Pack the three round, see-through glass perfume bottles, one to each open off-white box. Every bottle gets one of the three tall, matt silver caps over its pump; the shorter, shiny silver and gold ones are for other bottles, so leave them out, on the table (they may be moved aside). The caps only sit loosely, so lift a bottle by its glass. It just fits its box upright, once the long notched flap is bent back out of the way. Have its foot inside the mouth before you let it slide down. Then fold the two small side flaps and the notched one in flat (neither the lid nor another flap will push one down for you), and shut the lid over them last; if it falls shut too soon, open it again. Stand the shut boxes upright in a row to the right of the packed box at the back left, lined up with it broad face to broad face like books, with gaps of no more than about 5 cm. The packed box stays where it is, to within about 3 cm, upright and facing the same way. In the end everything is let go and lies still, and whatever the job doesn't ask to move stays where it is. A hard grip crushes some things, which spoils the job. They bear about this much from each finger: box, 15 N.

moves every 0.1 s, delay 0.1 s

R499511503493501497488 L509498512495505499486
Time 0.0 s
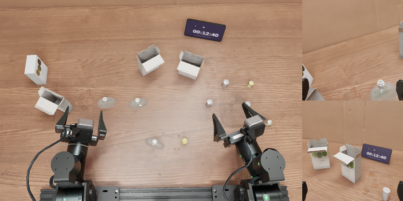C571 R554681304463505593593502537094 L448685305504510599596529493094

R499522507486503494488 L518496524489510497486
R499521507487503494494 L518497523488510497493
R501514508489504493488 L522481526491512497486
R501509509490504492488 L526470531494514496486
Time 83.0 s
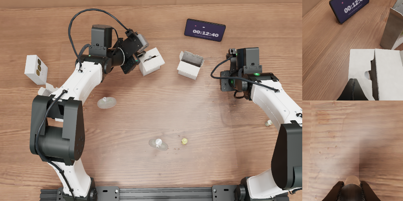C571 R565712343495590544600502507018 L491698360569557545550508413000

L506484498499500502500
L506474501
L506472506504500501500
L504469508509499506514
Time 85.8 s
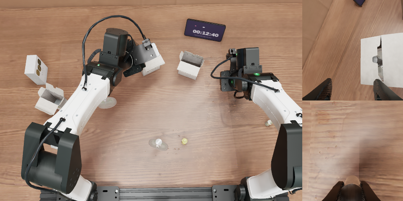C571 R565712343495590544600502507018 L488689356536568564542550424046

L524497501500496505516
L532493502501495507523
L531492506502493507516
L526498507501491508523
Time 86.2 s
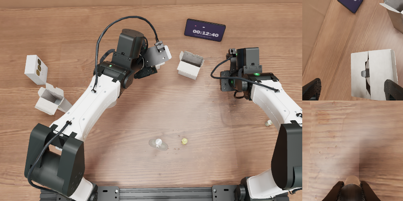C571 R565712343495590544600502507018 L497686354533569564538553424072

L525503506500490509516
L512520506499492508508
L499534508499493505500
L492544509498495503500
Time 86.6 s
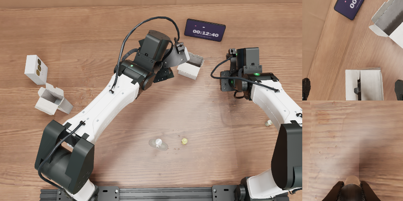C571 R565712343495590544600502507018 L506685353526570567535558426091

L490555504495496503500
L491554502495496503500
L491547502496497502500
L490540501495497501500
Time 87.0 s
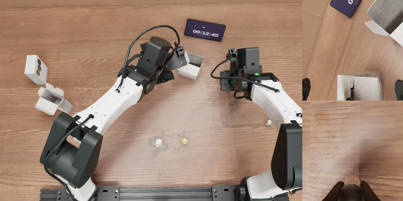C571 R565712343495590544600502507018 L507694355525568569536559428091

L489539500493498501500
L490529500494498502500
L493519500497497501500
L494515500498497501500
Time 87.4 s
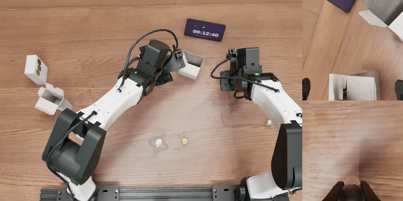C571 R565712343495590544600502507018 L506698355524569569536559428091

L495516500497498501500
L495516499497498501500
L495516499497498501500
L492510506497499501500
L488504513497499502500
L487498518
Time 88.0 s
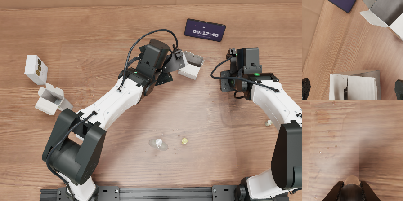C571 R565712343495590544600502507018 L505698355523570568536559428091

L489489525
L493480523502501499500
L495476519
L496479518
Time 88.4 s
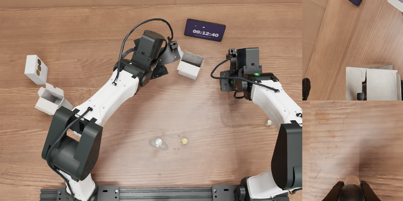C571 R565712343495590544600502507018 L500694360520571568537559428091

L495482520500501498500
L493487522
L492495524
L492503524
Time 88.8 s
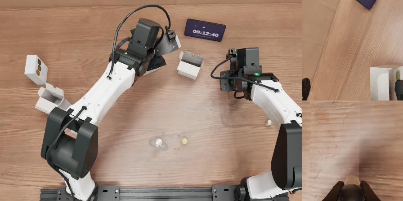C571 R565712343495590544600502507018 L498687364520570569537560429091

L493507524
L494518517498501499500
L496526510497501499500
L498523506497501499500
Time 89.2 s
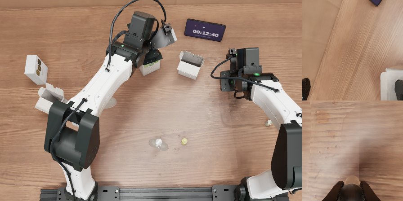C571 R565712343495590544600502507018 L496688370520570569538559429091

L498504503497501499500
L498486503497501499500
L498484505
L501481511503501497500
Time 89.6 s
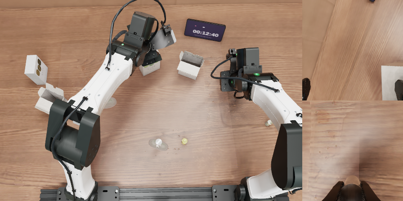C571 R565712343495590544600502507018 L496688369520572566537557427091

L500492508
L499496506
L499496506
L499496506
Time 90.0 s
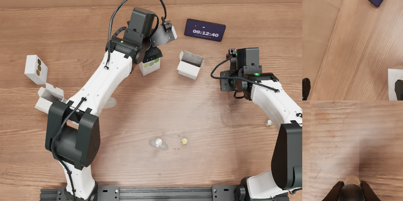C571 R565712343495590544600502507018 L496686370520571567537558427091

L499497506
L500501504
L501504502
L501506500
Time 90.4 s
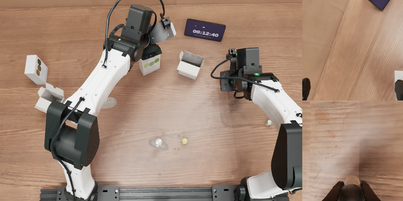C571 R565712343495590544600502507018 L496683371522570568538558428091

L500505500
L499503500
hold
hold
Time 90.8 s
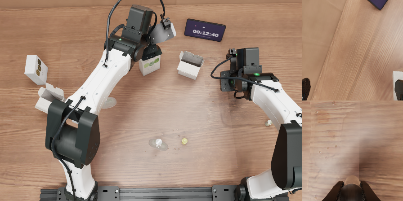C571 R565712343495590544600502507018 L496685371522570568538558428091

L498507495491498499495
L497513489483497497495
L497512488480496494493
L498508488480495492493
L499504488481495491493
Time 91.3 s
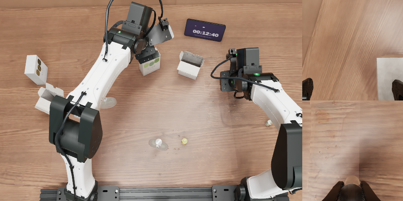C571 R565712343495590544600502507018 L493690367520583552538542418084

L501503487481495491493
L502503487482496491493
L502503489484496492493
L503502492487497493493
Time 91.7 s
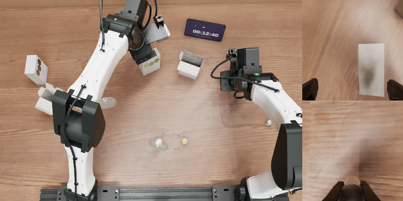C571 R565712343495590544600502507018 L492691361523592532544520412074

L504501496492498494493
L503499496494498495493
L502498493493498496493
L501497492492498496494
